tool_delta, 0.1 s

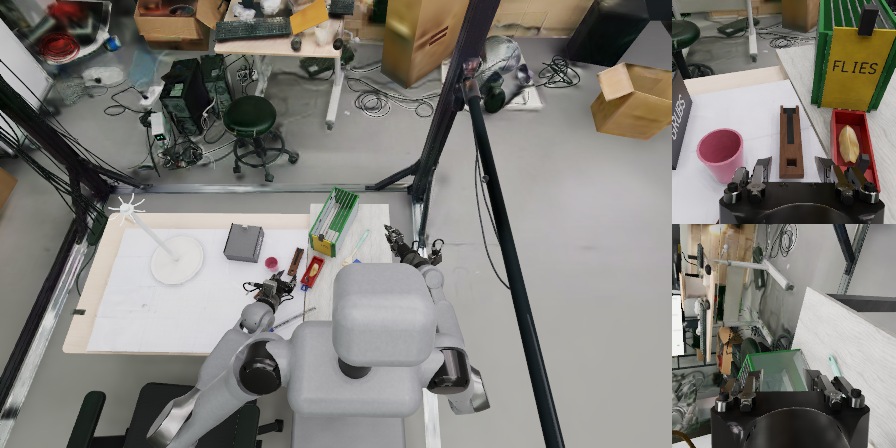R 174 1207 611, -35 45 82, 18 89 -41, 45. L -193 1315 483, 22 64 74, 96 0 -28, 47. Camera 1365, -1 88 47, 100 1 0

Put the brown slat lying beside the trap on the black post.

R500500500500500500500 L490499522500499500501
